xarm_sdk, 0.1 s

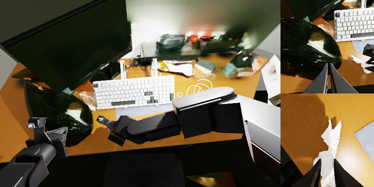R 349 121 31, 10 23 -97, 90 -43 -1, 23. L 327 291 181, 77 -1 -64, -1 -100 1, 5. Base. Camera 218 24 625, 50 0 -87, -1 -100 0
right.set_servo_cartesian([349.1, 121.5, 31.3, -179.4, -14.7, 64.6])
right.set_gripper_position(192)
left.set_servo_cartesian([326.6, 291.2, 181.0, 179.4, -50.1, 0.1])
left.set_gripper_position(41)
base.move(0.0, 0.0, 0.0)

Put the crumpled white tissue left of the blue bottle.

right.set_servo_cartesian([348.9, 124.3, 30.4, -179.6, -14.7, 64.7])
right.set_gripper_position(158)
left.set_gripper_position(42)
